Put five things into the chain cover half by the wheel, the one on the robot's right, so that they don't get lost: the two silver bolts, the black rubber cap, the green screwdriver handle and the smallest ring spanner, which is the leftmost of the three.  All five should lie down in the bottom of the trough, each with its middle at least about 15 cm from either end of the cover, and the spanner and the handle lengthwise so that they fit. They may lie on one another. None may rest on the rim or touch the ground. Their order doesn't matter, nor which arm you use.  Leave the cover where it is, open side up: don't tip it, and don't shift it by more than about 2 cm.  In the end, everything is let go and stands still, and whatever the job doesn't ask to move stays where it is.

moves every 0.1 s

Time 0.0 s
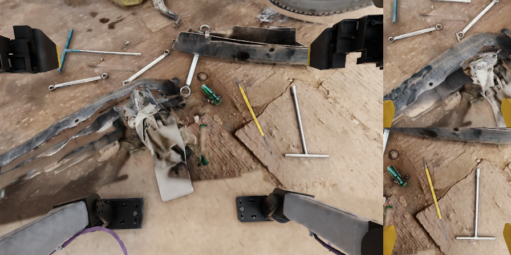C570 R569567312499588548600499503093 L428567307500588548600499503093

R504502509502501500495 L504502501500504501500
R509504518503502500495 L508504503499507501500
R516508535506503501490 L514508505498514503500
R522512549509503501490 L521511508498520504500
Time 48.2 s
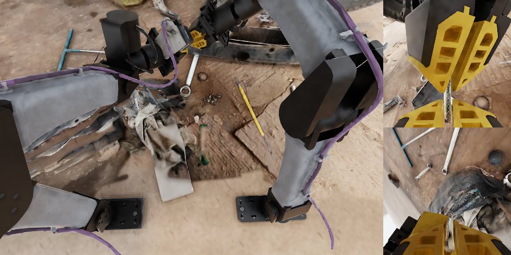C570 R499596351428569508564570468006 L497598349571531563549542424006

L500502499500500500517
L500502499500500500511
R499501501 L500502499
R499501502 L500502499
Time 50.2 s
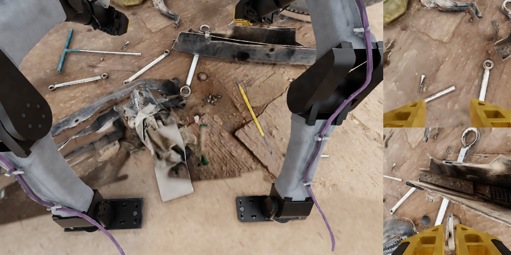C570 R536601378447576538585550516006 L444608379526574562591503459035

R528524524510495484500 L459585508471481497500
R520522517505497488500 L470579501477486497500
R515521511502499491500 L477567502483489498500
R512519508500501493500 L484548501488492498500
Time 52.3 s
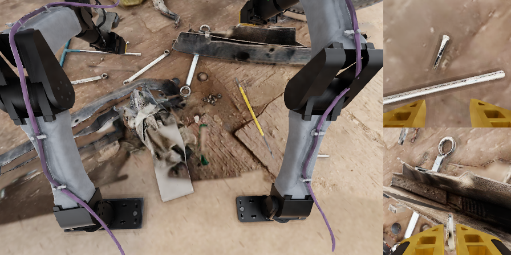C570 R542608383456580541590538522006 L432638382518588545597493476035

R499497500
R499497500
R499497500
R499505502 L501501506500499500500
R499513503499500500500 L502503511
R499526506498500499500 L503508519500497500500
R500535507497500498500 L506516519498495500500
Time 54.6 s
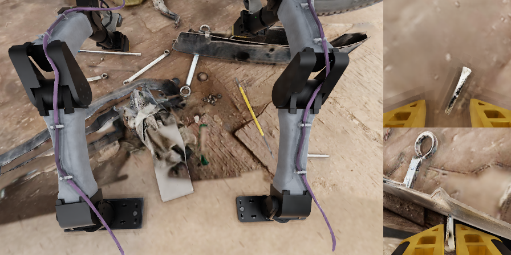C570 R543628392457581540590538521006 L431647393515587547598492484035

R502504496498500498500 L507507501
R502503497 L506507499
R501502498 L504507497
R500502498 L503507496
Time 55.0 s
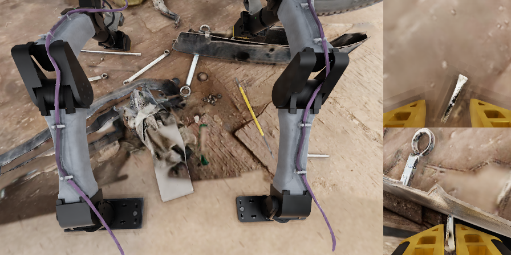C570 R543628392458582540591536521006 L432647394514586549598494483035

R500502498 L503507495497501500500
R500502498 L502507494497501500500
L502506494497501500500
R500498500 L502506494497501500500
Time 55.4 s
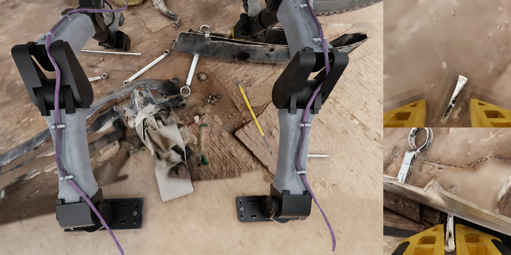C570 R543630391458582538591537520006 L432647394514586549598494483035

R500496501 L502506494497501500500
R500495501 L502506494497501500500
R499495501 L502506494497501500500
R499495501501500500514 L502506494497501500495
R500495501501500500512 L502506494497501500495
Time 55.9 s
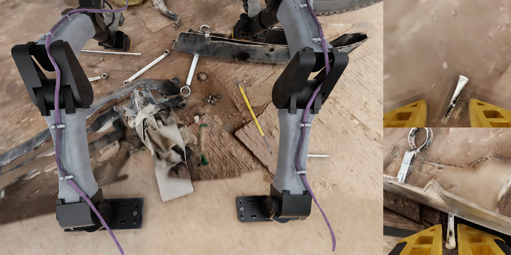C570 R543630391458583538591537520014 L432647394513586549599494484033

R500495501501500500508 L503506494497501499490
R500496501 L504506494497501499490
R500496501 L505506493496501498490
R500496501 L505506493496502498490
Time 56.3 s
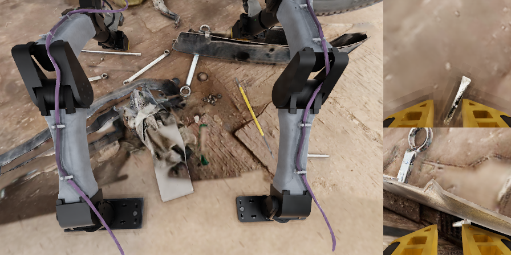C570 R543630391458583538591537520018 L432647394512586550599495484019

R500496501 L505506493496501498490
R500496501 L503505494497501498491
R500496501 L501505495497501499493
R500496501 L500505495497500499495
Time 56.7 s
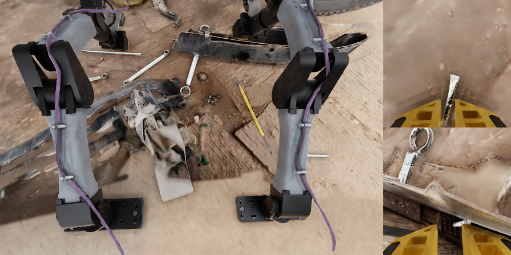C570 R543629391458582538591537521018 L433647394514586549598494483006

L500505495497500499495
L499504495
L500504495
L500505495
L500504495497500499505
L499504496
L500504496
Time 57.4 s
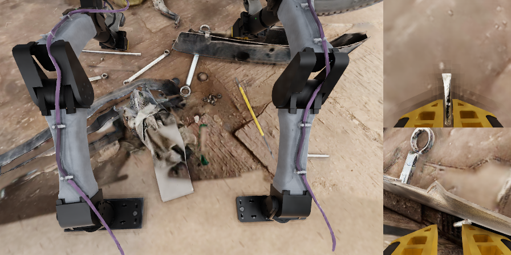C570 R543629391458582539591536521018 L433647394514586549598494483004

L500504496
L499504497
L499504499
L498504499
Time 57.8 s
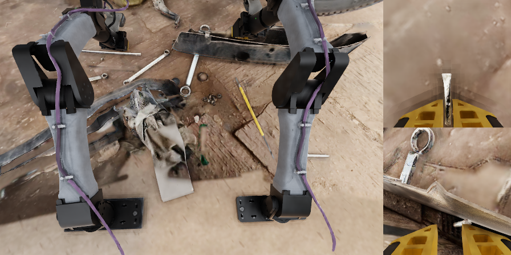C570 R543629391458582539591536521018 L433647393514587547598493483004

L498504500
L498504499
L498503500
L498503500
L499503500
L499503500
L500503500
L500503500
R499496496 L499500502
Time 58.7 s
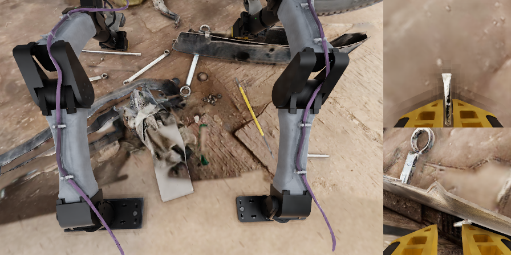C570 R543629391458582539591536521018 L433647393514587547598493483004

R498490493 L499496504
R498482488 L499493506
R498468486 L498488508
R498453487505500501500 L498475508503500501500
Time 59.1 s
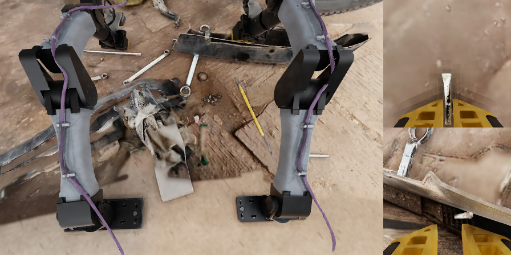C570 R543628388458583536591537520018 L433647394515588544598491483004

R498444490507500501500 L498462508504500501500
R498438486507500504500 L505438504508505499500
R499437480506499506500 L511415503511509498500
R498437463503495513509 L525394501518516495500
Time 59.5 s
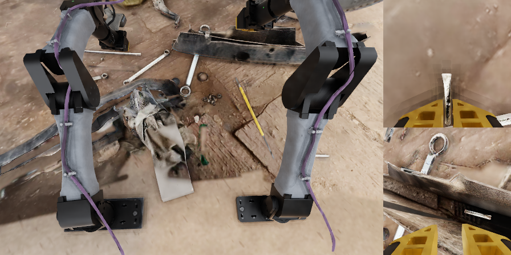C570 R543613385457580541590537523019 L435646390520591537597487481004

R497438448502492520509 L536372500525523493500
R498441439501490525512 L552365500532528491500
R497442437503490527508 L566364502538533490500
R487453450505490526508 L581384502541536489500
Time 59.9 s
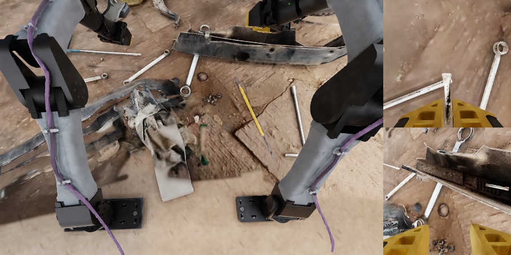C570 R545599368441571538580553526034 L448628381539585535588476460004

R477465460505490523505 L589404503542538488500
R473480480505492517500 L592420502542538488500
R473490494506494512500 L590423502543537487500
R479491500506496509500 L588419501545536485500
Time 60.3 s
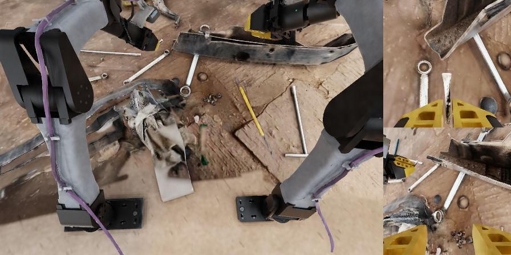C570 R541596362431563535572563530037 L475627374562573528565471430004

R482488499505497507500 L587413501547536483500
R487484498505498506500 L587408500548536481500
R489485497504498506500 L587408497547536480500
R490485496503498506500 L584414494544535479500
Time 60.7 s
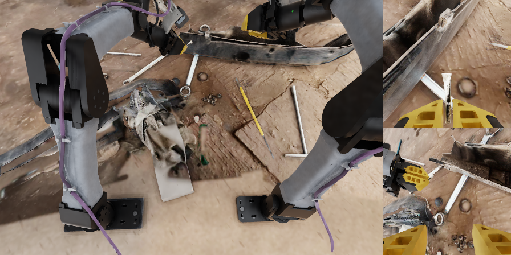C570 R540596362429561536571563532037 L500621369580557517535479409004

R490486495503498506500 L581421492542533479500
R491487495502498504500 L570429497539529480500
R493489496502499503500 L560439497535525481500
R496493499 L544445500530519484500
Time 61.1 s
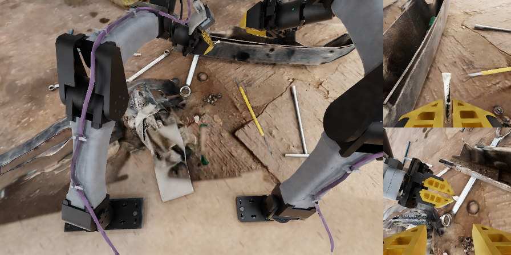C570 R537593361426558536568565535037 L521616364590543503507492401004

R499498500 L533445501527515486500
R501503500 L522444505525510488500
R501504500 L514444506523507489500
R501503500 L510447506521505491500
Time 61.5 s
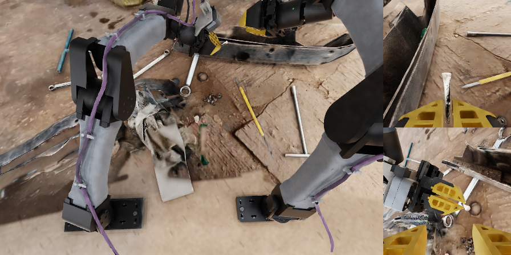C570 R537592361426557536567566535037 L525614363592538498499497400004

R501502501 L510449506521504491500
R501502501 L509449507520504492500
R501502501 L509450507520503492500
R501502500 L509452506519503493500
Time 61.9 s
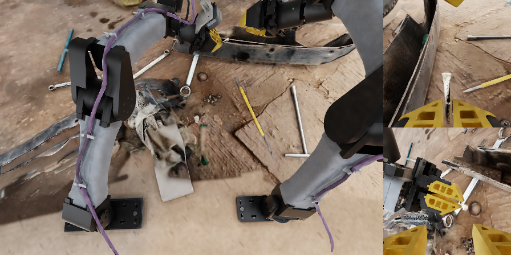C570 R537592361426557536567566535037 L526612364593536498498502400004

R501502501 L507460504516502494500
R501502500 L505464503513501495500
R501502500 L502467503510500496500
R501502500 L500475503507500498500
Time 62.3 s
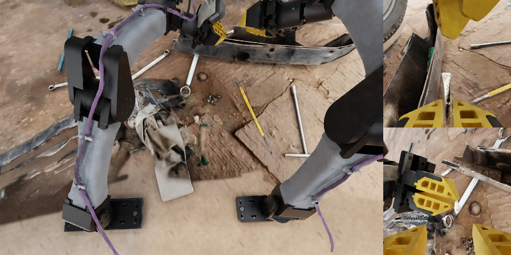C570 R537592361426557536567566535037 L528603365595531500496513401004

R501502500 L499489502
L499503501
L498511500497499501500
L498512500496499501500
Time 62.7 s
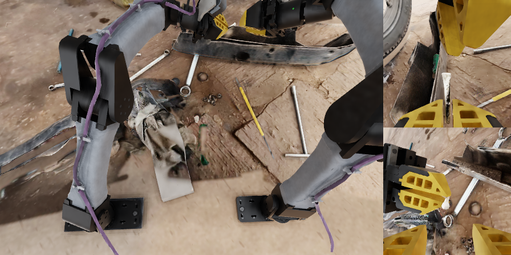C570 R537592361426557536567566535037 L528599365595530501496517402004

L498511500496499501500
L498510500497499501500
L498509500497499501500
L499508500
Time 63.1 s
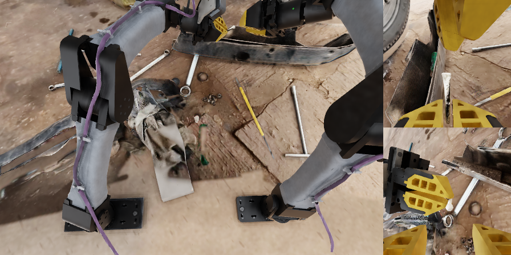C570 R537592361426557536567566535037 L528601365595531501496516401004

L499504501
L499502502
L499501502
L499501502
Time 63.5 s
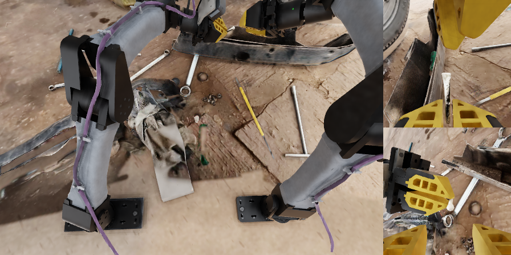C570 R537593361426557536567566535037 L528602365595531501496515401004

hold
hold
R496505503
R492509506
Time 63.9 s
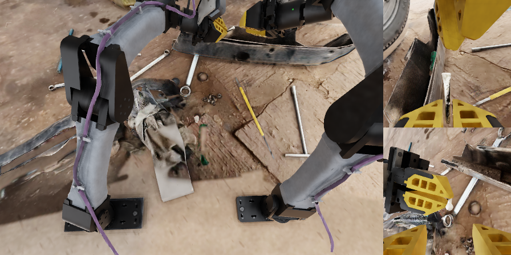C570 R537593361426557536567566534037 L528602365595531501496514401004

R488511509
R485512511
R485513511
R486515511
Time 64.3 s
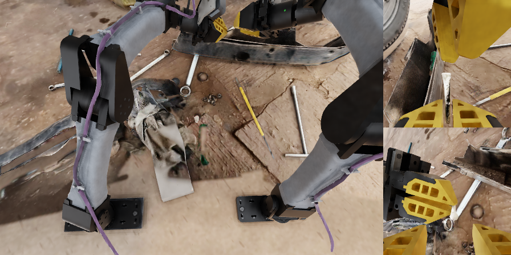C570 R533594362426557536567565535037 L528602365595531501496514401004

R488517511
R488517512
R491516511
R494515509
